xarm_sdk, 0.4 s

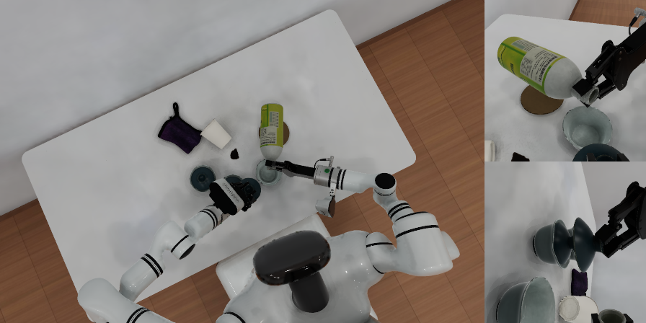R 294 -104 128, 63 70 -34, 26 22 94, 26. L 261 -9 130, 15 -65 -74, -98 -22 0, 26. Camera 180 49 1402, 13 -6 -99, -46 -89 0
right.set_servo_cartesian([293.6, -103.5, 128.4, 109.8, -2.3, 137.1])
right.set_gripper_position(356)
left.set_servo_cartesian([261.1, -8.8, 129.9, -180.0, -42.2, -77.4])
left.set_gripper_position(351)

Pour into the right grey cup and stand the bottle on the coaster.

right.set_servo_cartesian([294.9, -101.6, 116.1, 110.7, 6.7, 140.2])
right.set_gripper_position(212)
left.set_servo_cartesian([261.2, -8.9, 129.9, -180.0, -42.1, -77.3])
left.set_gripper_position(201)
